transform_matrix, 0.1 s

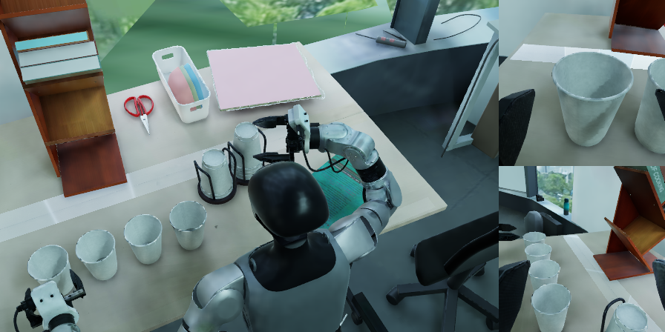R 274 -53 316, 37 93 -1, 92 -37 10, 83. L 215 443 138, 98 9 -16, 10 -99 3, 84. Camera -391 246 1117, 58 -25 -77, -38 -92 1
right matrix: -0.086 0.924 0.373 0.274 0.048 -0.370 0.928 -0.053 0.995 0.098 -0.013 0.316; gripper: 0.083
left matrix: 0.160 0.100 0.982 0.215 0.043 -0.995 0.094 0.443 0.986 0.027 -0.164 0.138; gripper: 0.084

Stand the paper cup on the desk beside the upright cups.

right matrix: -0.068 0.926 0.372 0.274 0.048 -0.369 0.928 -0.059 0.997 0.080 -0.019 0.316; gripper: 0.084
left matrix: 0.182 0.103 0.978 0.210 0.029 -0.995 0.100 0.444 0.983 0.011 -0.184 0.145
